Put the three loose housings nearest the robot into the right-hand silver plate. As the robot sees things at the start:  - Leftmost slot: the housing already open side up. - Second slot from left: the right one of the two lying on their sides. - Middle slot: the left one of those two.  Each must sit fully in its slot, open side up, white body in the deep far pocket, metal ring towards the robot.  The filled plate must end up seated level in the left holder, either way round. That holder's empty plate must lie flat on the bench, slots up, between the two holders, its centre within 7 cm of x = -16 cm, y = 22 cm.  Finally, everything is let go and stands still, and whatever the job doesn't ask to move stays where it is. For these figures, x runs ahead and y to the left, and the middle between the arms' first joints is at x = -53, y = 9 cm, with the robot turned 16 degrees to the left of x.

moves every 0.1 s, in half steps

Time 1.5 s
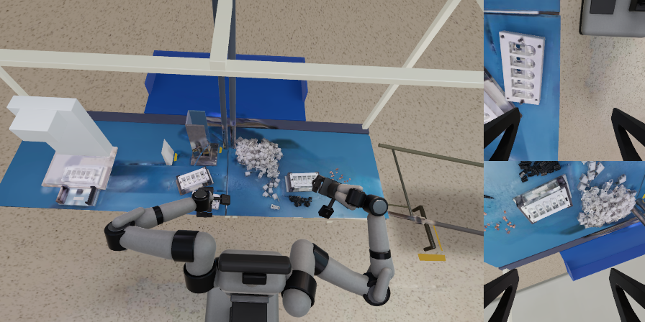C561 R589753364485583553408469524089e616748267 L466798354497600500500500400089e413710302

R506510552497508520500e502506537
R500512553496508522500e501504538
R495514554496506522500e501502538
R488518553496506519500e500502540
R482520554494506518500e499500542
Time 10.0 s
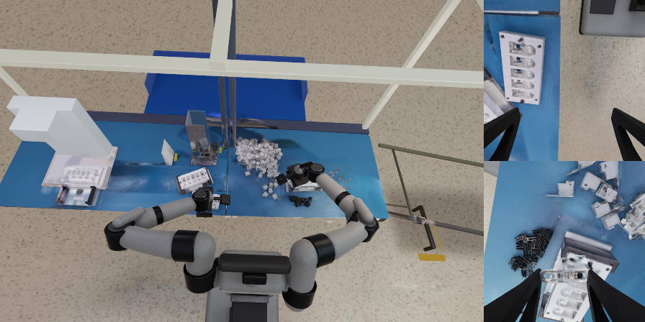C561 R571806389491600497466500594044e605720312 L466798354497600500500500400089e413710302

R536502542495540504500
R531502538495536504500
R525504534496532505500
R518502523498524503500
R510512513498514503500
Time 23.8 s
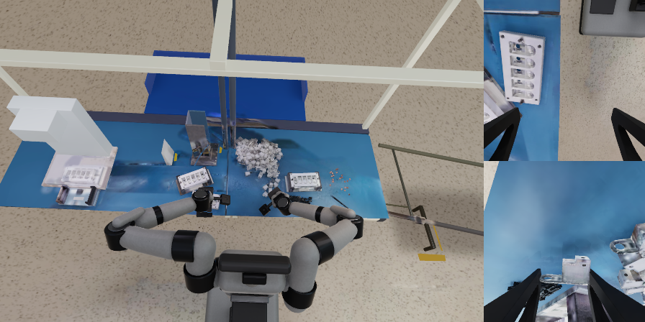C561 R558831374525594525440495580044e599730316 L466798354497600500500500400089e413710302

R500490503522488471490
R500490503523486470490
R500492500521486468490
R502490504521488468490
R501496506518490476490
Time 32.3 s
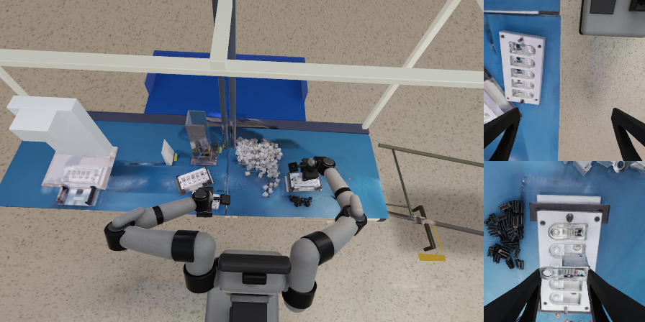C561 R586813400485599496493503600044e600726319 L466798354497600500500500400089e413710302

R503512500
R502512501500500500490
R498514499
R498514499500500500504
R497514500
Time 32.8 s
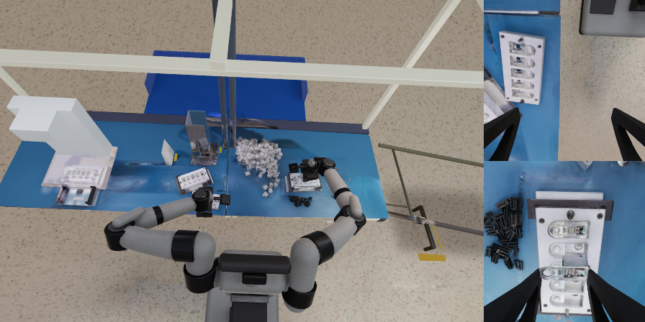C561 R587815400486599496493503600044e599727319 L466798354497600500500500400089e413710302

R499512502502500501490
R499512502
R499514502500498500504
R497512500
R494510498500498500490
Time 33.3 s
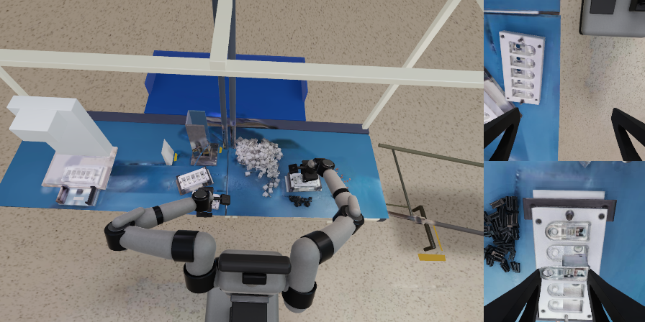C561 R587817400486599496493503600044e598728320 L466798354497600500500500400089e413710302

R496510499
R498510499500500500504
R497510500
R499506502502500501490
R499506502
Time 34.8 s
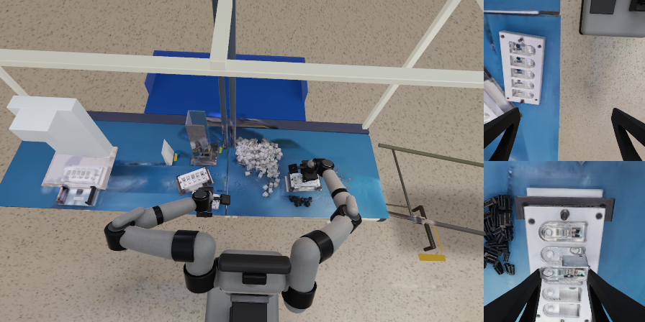C561 R587819402486599497493502600044e597730321 L466798354497600500500500400089e413710302

R500500500500500500490
R500500500
R498502499500500500504
hold
R498488499500500500490
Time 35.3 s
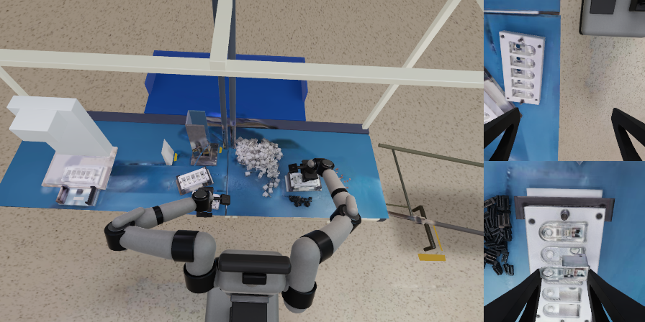C561 R587819402486599497494502600044e597729321 L466798354497600500500500400089e413710302

R498476499
R496454495500500500504
R498432496
R500444497500498500490
R504466498
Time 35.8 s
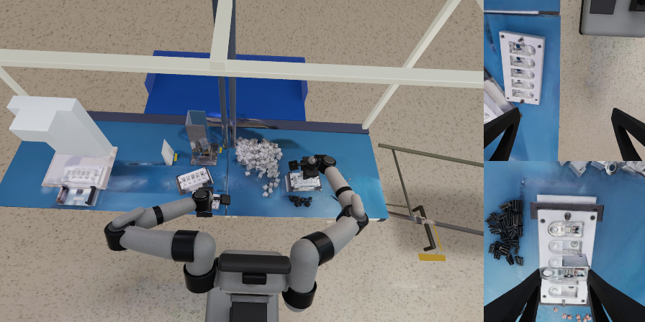C561 R586809401486599498492501600044e600724318 L466798354497600500500500400089e413710302

R501496496499500502504
R499512494
R497516498499500502490
R498518496
R494512498500500500504
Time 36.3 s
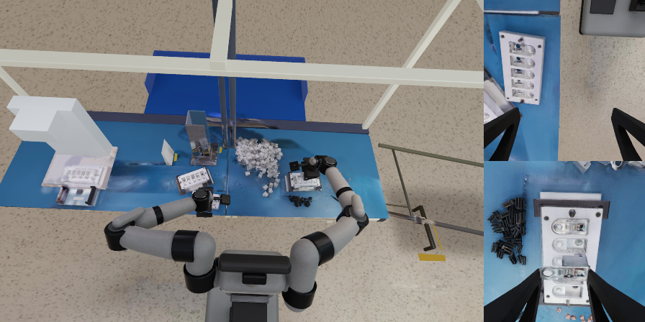C561 R587810400486599496493503600044e600724318 L466798354497600500500500400089e413710302

R497510500
R499512502500500500490
R497514500
R498510499500500500504
R498504499
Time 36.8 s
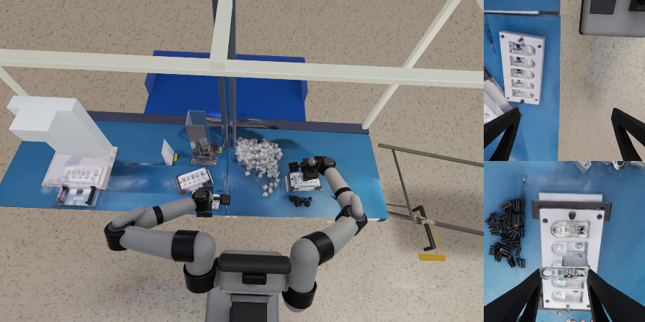C561 R586812400486599496493503600044e600725319 L466798354497600500500500400089e413710302

R500502500500498500490
hold
R497502500500498500504
hold
R498502499500500500490
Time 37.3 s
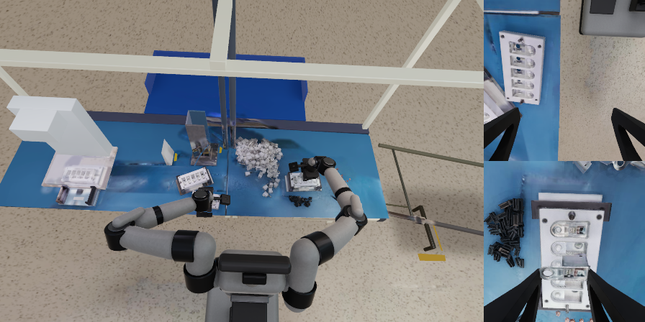C561 R586812400486599496493503600044e600725319 L466798354497600500500500400089e413710302

hold
R500500500500500500504
hold
R499506502500500500490
R498510503
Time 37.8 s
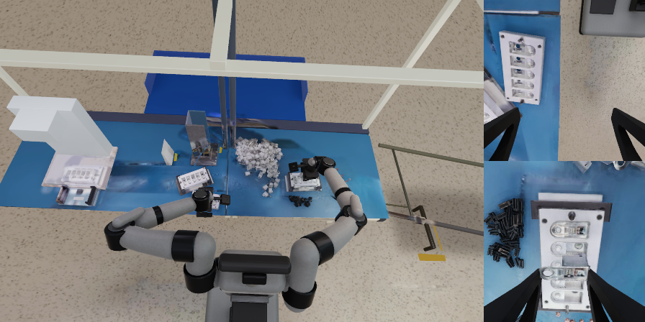C561 R586813400486599496493503600044e599726319 L466798354497600500500500400089e413710302

R496512502500500500504
R496512502
R498506503502500501490
R499508502
R500508503502500501504
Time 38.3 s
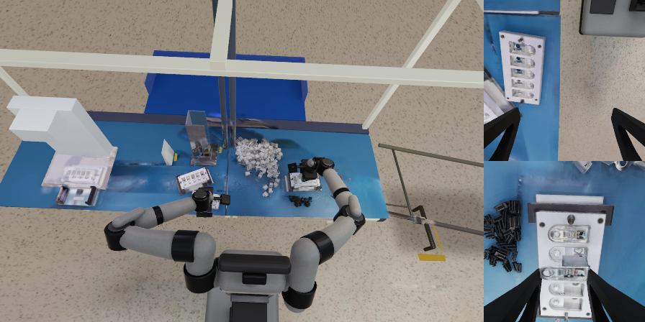C561 R586815400485599496493503600044e599727319 L466798354497600500500500400089e413710302

R500512503
R499510502501500498490
R497510500
R499510502500500500504
R497510500
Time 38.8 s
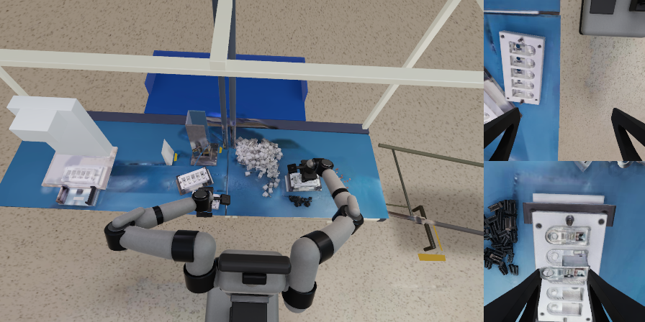C561 R586818401486599497493502600044e598728320 L466798354497600500500500400089e413710302

R500510500500500500490
R499504502
R499504502502500501504
hold
R500504500500500500490
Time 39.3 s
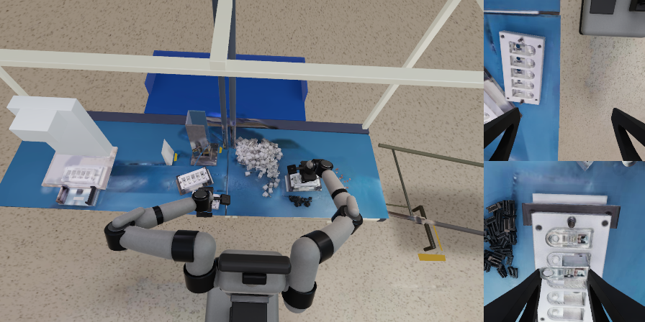C561 R586819400486599497493503600044e598729320 L466798354497600500500500400089e413710302

R500504503
R500504503500500500504
hold
R500502503500500500490
R502502504
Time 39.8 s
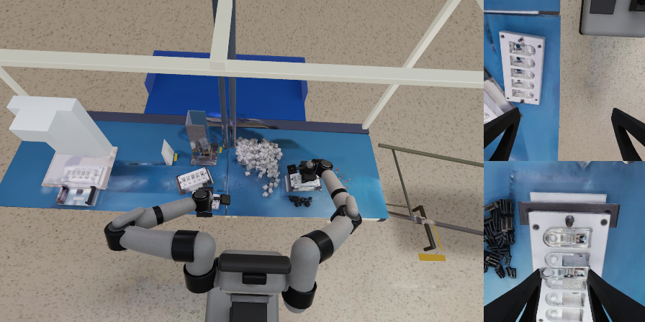C561 R586820401486599497493502600044e597730321 L466798354497600500500500400089e413710302

R500504503500500500504
R499504502
R499506502500500500490
R500508500
R497510500500498500504
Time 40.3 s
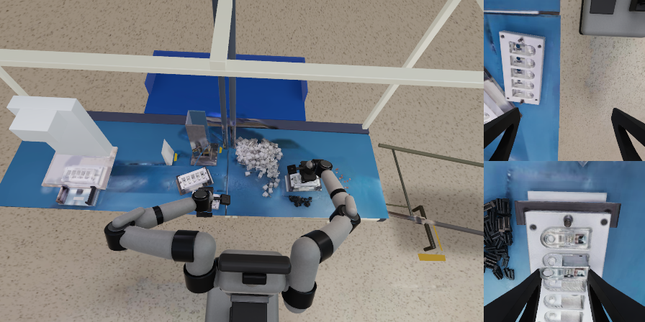C561 R586821401486599496493503600044e597731321 L466798354497600500500500400089e413710302

R497512500
R499508502502500501490
R499502502
R499500502502500501504
R500500500
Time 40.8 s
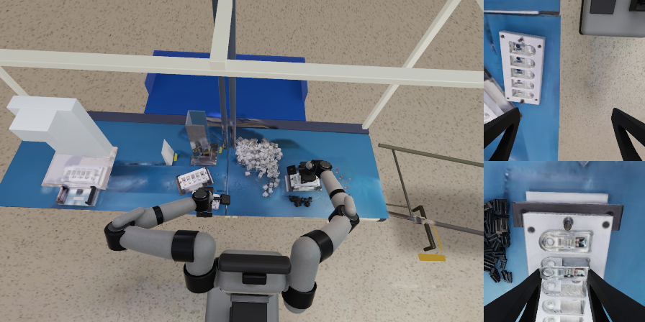C561 R586822401486599497493502600044e596732321 L466798354497600500500500400089e413710302

R499500502500500500490
R499502502500500500515
R500500500500500500515
R500500500500500500511
hold
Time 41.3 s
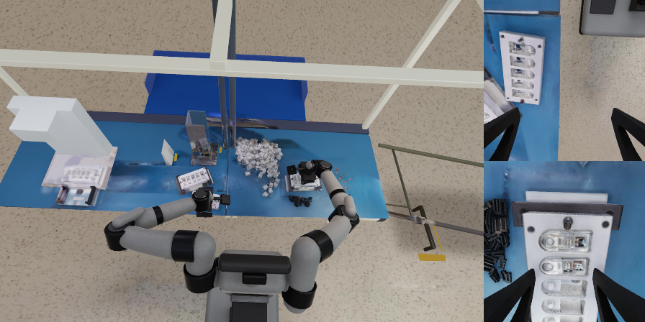C561 R586822401486599497493502600056e596731321 L466798354497600500500500400089e413710302

hold
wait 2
R498482499
R498464499
R480460493498490506500
R468458489497482510500
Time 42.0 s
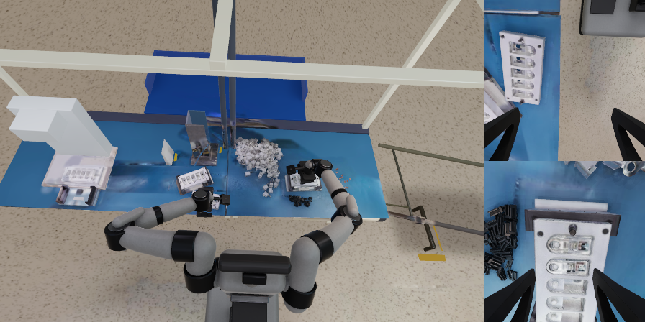C561 R583818400483599496488502599056e598730320 L466798354497600500500500400089e413709302

R447474478495472514500 L492502517501496498500e508486506
R436488475494468515500 L486506532501492496500e507488510
R442496474493470512500 L481506556504488495500
R447496478494474511500 L481508566503486492500
R448498479494476511500 L479514564502486491500
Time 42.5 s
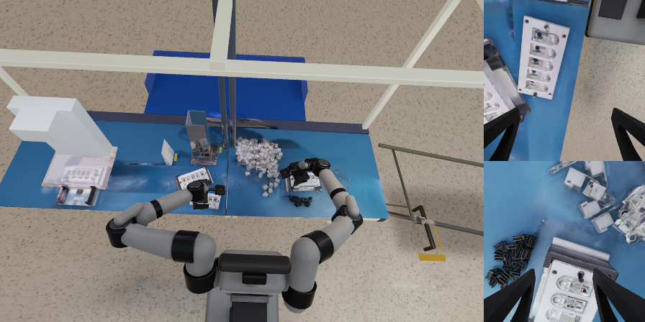C561 R570815395476596487464504593056e598729320 L460800365500600501510501401089e414710305

R451498478493478512500 L478518559502486491500
R451498478495478514500 L480518560502484491500
R453498480496478512500 L479518564502484491500
R472500487495486506500 L491512538500492493500
R470498487495486506500 L494512535499492492500
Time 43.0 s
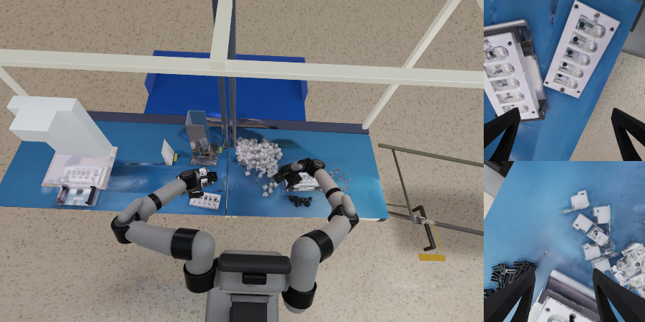C561 R560815390470593479448503585056e595732322 L453803379505600503523502403089e415715309

R464496485496482509500 L488514549499488492500
R453498480496478512500 L475516566500484493500
R468500486497486508500 L494512535498492493500
R472504487495488506500 L496514535499492492500
R471504486495486506500 L491516546499490492500
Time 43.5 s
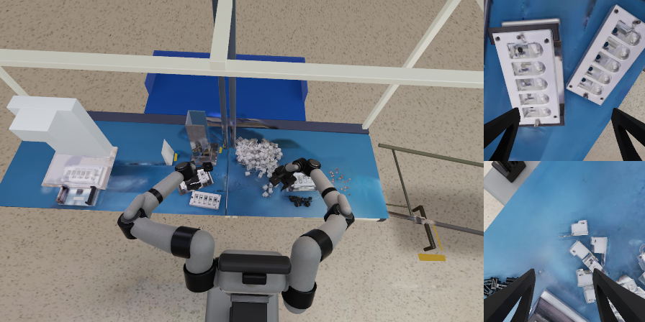C561 R551815387467590472436501577056e593735323 L448806392509599504534501406089e418720314

R465506484495486506500 L483516550500488493500
R472506487496490505500e484498511 L496512529499494494500
R480510490498494503500e486496509 L500516523
R482512494 L500518523
R479506502 L497518520
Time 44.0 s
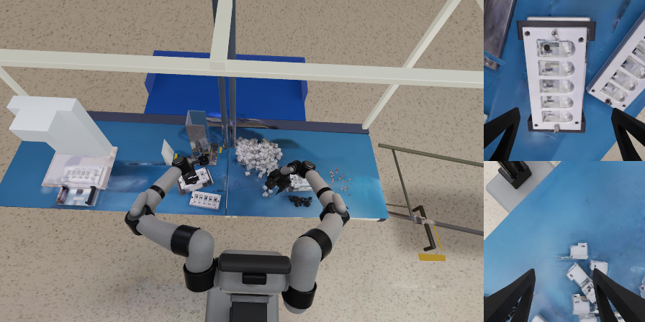C561 R545818384466588467431500573056e590736325 L445809399511599505538500408089e421725318

R481508498 L501514516500500497500
R490510497500498500500 L502510514
R491508496 L502508511
R492508497 L502506507
R498508499 L502506507
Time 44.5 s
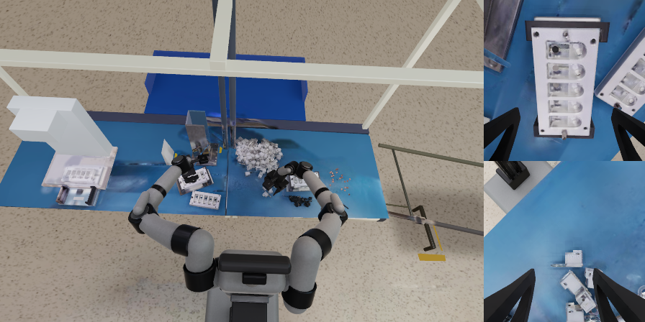C561 R543820383466588467431500572056e589737326 L444811402512599505539500408089e422727320

R496508499 L502510507
R497510498e491496506 L504510505
R496510499e491496506 L505510504
R497504500 L505506504
R495494506 L503502502
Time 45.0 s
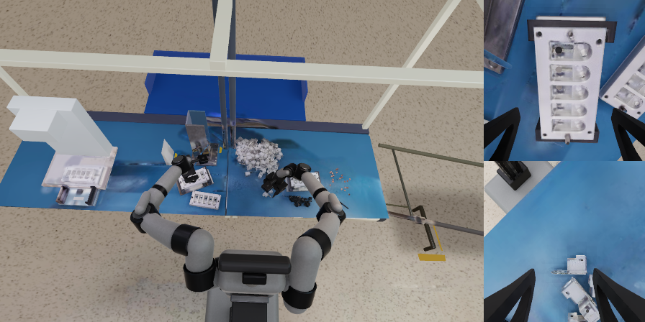C561 R542823382466588466431501572056e587738326 L443813403512599505539500408089e423729320

R499494504 L504500501
R499494504 L504500501
R501494506 L504500501
R501494506
R499496504
R500498503
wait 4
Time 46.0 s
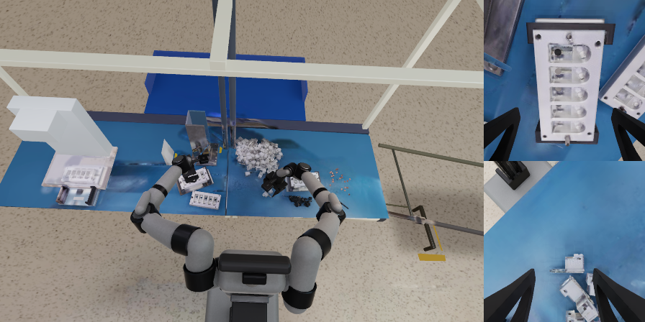C561 R542823382466588467431500572056e587737326 L444813403512599505538500408089e423729321

R498502499504500495478
R497506500509500492478
R492512501519500482488
R496518502525500474500
R494516501526500472500
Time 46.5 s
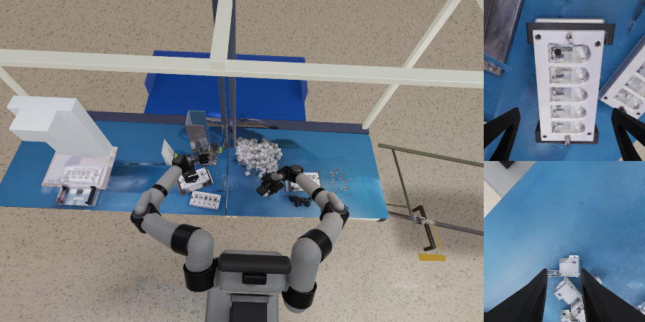C561 R539826382479595479430500572033e589734325 L444813403512599505538500408089e423729321

R495514506526502472500
R496516505526502472500
R493518502525500474500
R493524502519500482500
R493528502512500491500
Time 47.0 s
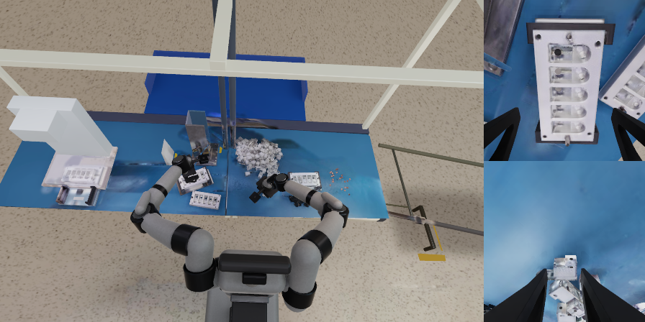C561 R538830384499600499431500572033e589732325 L444813403512599505538500408089e423729321

R496528499
R499530494
R504524491498500499485
R503516492498500499484
R502516491500500500490
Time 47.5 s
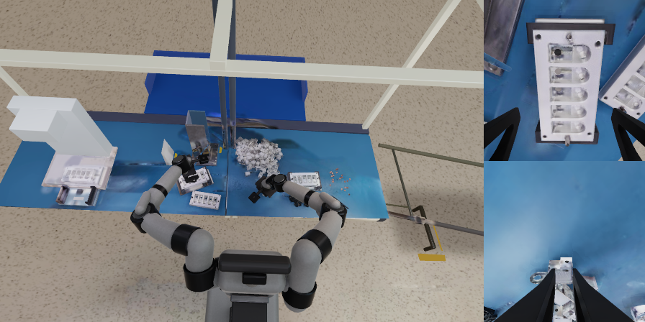C561 R538832385500600500431500572016e587733326 L444813403512599505538500408089e423729321

R500516490
R503514490
R503514490
R500510480
R500508470
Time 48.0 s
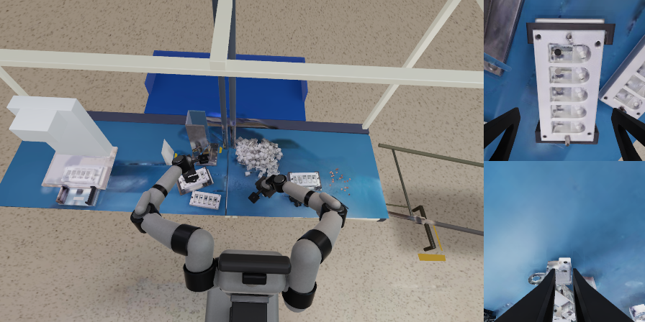C561 R537832384500600502431499572017e588733325 L444813403512599505538500408089e423729321

R498512463
R500514463
R502514471497500498540
R504514478496500499540
R504514481494500498527
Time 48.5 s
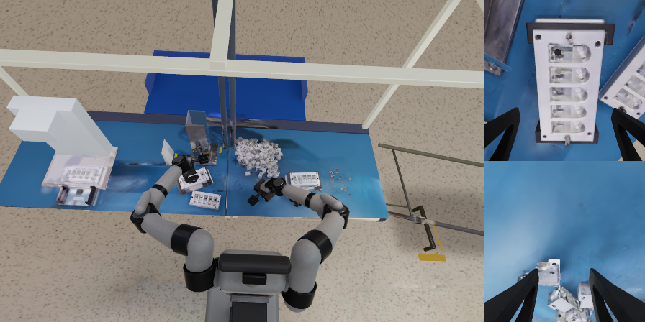C561 R536832381499600503430497572052e589732324 L444813403512599505538500408089e423729321

R506514482494502498508
R506514482
R506514482
R505512484
R506512482
R510512480
R515512474494500501500
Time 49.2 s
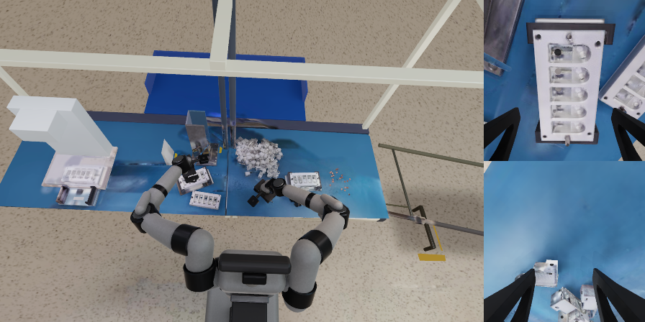C561 R537832380499600502430498572056e590732324 L444813403512599505538500408089e423729321

R520512473492500504500
R520512480483500512500
R517512488474502521500
R518512493473504522500 L504518498
R516514495476502519500 L505534496
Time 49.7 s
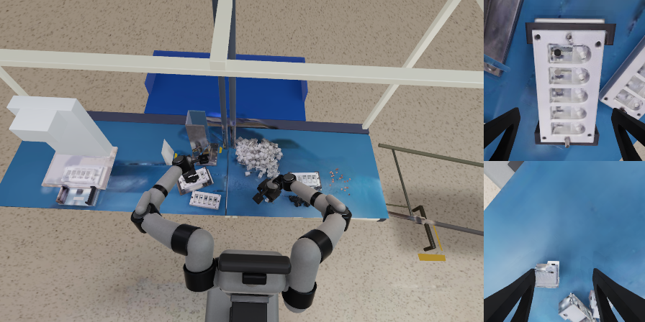C561 R538831379483598486430498572056e591734323 L444815403513599505538499408089e424730321

R515514494484500511500 L505532496
R512514494487502508500 L502526501
R514514495487502508500 L498522506
R515514496487502508500 L500522507
R514514495491502506500 L500522503
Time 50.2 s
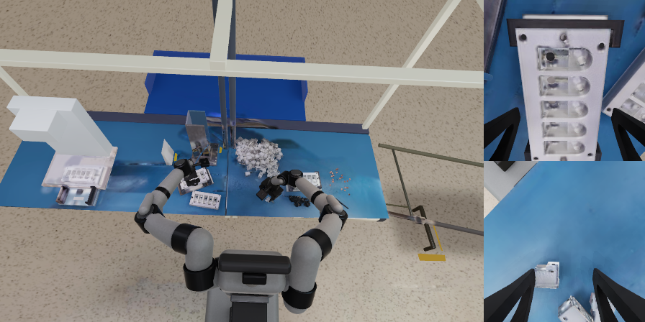C561 R539831379473593476430498571056e589738325 L445822402513599504538498408089e425733321

R514514495492502504500 L502514504
R512516494494502501500 L499506504
R512516494490502503500 L498506506
R515516494488502506500 L498508506
R516514495487504508500 L498512503
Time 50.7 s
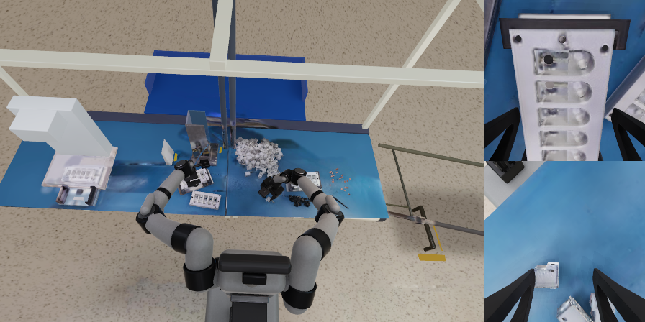C561 R539831380466589471430497572057e586740326 L445824402513599504538498408089e426735322

R515516494487502508500 L499512504
R513516492489502504500 L498508506
R508518489493502500480 L498502506503498500473
R508516489497500498480 L498498506503498500473
R506516492498502499489 L499500502500500500486
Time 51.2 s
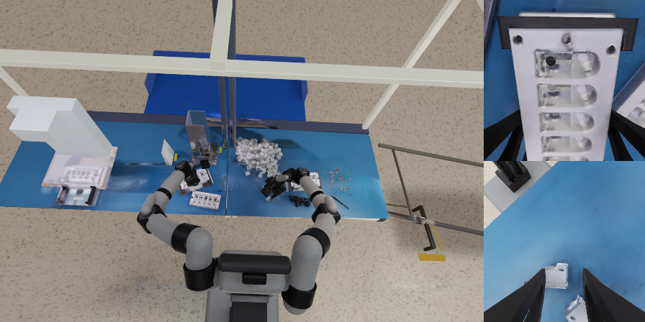C561 R541831379464587465429500571036e584742327 L445826402513599504539499408076e426736322

R501512498 L499500502502500501487
R501512498 L500500503502500501487
R502512497 L500500503502500501487
R501512496
R501514496
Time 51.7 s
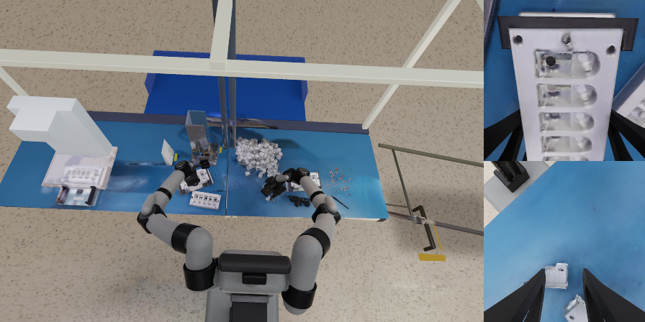C561 R541831379464587466430499571036e585742326 L445826402513599504539499408076e426736322

R502512497
R502512497
R504514495
R504514495
R502512497
R502512497
R504512495
R504504495
R501494496
R506476495
R512460497498504499500
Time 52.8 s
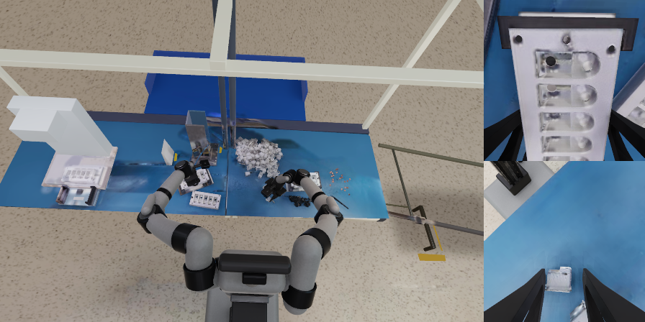C561 R541830376463586464431500572036e587741325 L445826402513599504539499408076e426736322

R524452501499508502521
R533452502499510502521
R530474500498508499513
R517492500
R505496504
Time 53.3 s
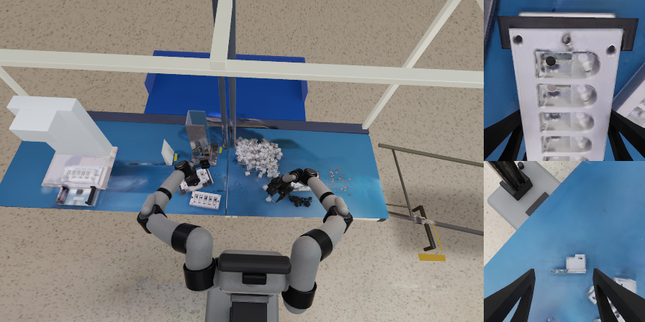C561 R547824376461585465435501576057e593737322 L445826402513599504539499408076e426736322

R499494504
R499494504
R498494506
R496494505
R498494506
R498494506
R499496504
R498496503
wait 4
R499516502500502503500
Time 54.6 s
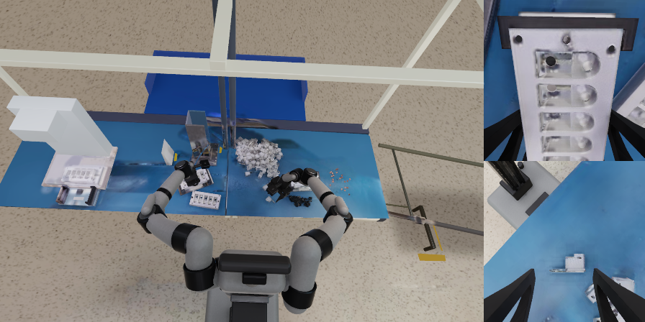C561 R546823376461585465435501576057e592737323 L445826402513599504539499408076e426736322

R496530502
R497532498
R497534490
R498528493
R500524497
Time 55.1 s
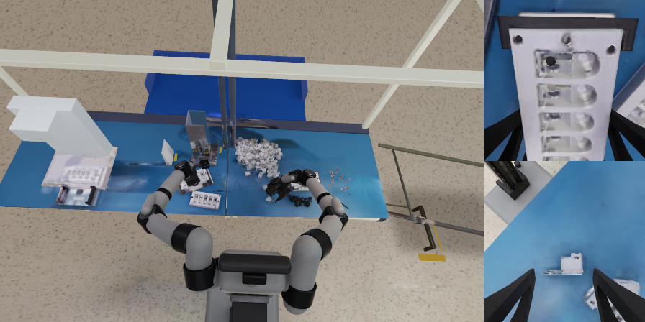C561 R546828377460585465435501576057e590740324 L445826402513599504539499408076e426736322

R500522497
R500522497
R499516494
R499516494
R501516496
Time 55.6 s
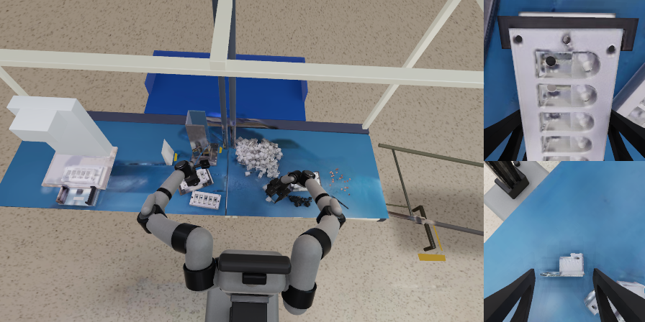C561 R546831377460585465435500576057e588742324 L445826402513599504539499408076e426736322

R499520494
R499516494
R499510494502500501480
R501506496502500501480
R501506496500500500489
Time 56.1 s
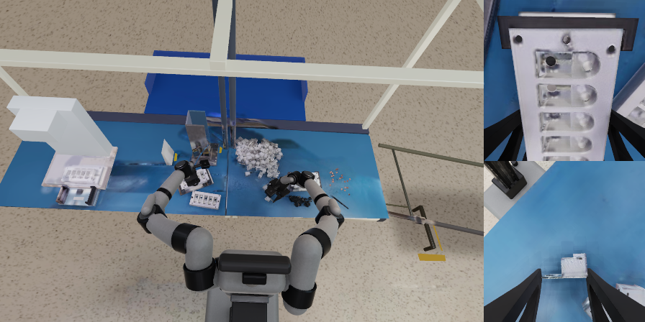C561 R545832377459585466436499576044e587743324 L445826402513599504539499408076e426736322

R504508495500500500493
R504508495500500500494
R501506496500500500494
R502506497
R502504497
R502504497
R502504497
R502504497
R502504497
R502504497
R502504497
R502504497498500499515
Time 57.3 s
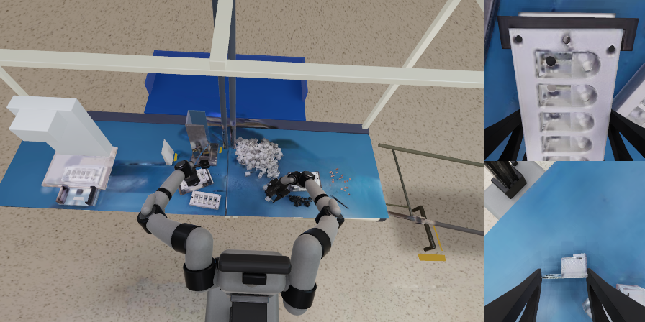C561 R545833377459585466435499576045e587743324 L445826402513599504539499408076e426736322

R502504497498500499515
R501502498498500499510
R499496502
R499496504
R498496503
R500498500500498500500
R498502496
R498502496500496500480
